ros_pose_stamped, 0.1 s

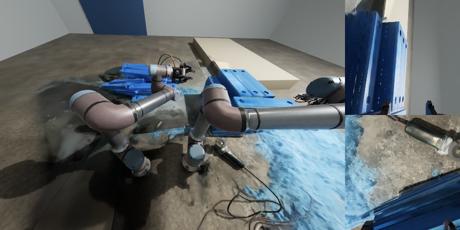R 71 -731 459, 23 -11 -97, 45 89 0, 87. L 475 -222 534, 22 -95 -21, 5 -20 98, 47. Camera -203 5 893, 63 -9 -77, -9 -99 4
right_pose: {position: {x: 0.0713, y: -0.7305, z: 0.4590}, orientation: {x: 0.231, y: 0.965, z: -0.027, w: 0.125}}
right_gripper: {position: 0.0873}
left_pose: {position: {x: 0.4753, y: -0.2216, z: 0.5336}, orientation: {x: 0.771, y: 0.089, z: 0.072, w: 0.626}}
left_gripper: {position: 0.0475}

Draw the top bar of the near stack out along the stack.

right_pose: {position: {x: 0.0714, y: -0.7304, z: 0.4592}, orientation: {x: 0.231, y: 0.965, z: -0.027, w: 0.125}}
right_gripper: {position: 0.0872}
left_pose: {position: {x: 0.4714, y: -0.2262, z: 0.5357}, orientation: {x: 0.773, y: 0.083, z: 0.068, w: 0.626}}
left_gripper: {position: 0.0477}
